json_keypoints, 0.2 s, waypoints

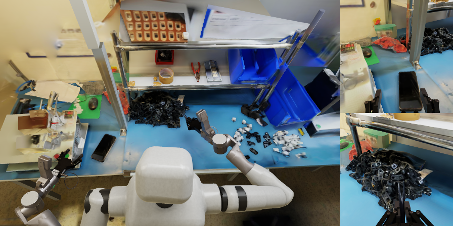R 468 -137 166, 77 52 -37, 56 -83 0, 9. L 258 450 193, 90 -34 -27, -35 -94 -1, 70. Camera -140 -3 1133, 56 -2 -83, -2 -100 1
{"right": {"points": [375.3, -198.8, 209.5, 460.2, -124.8, 165.7, 476.3, -148.8, 165.8]}, "left": {"points": [149.5, 490.5, 225.8, 241.8, 407.9, 192.5, 273.5, 492.3, 193.3]}}

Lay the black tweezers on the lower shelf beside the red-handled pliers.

{"right": {"points": [429.9, -196.8, 315.4, 517.9, -127.7, 271.0, 528.8, -144.4, 271.0]}}
